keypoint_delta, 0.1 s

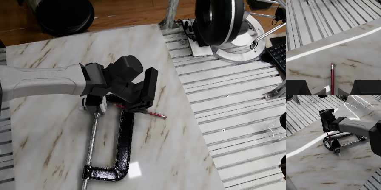R 61 772 337, 76 64 -11, -15 0 -99, 24. Camera 819, 6 89 45, 100 -7 0

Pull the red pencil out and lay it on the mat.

R502527501495503493497503502
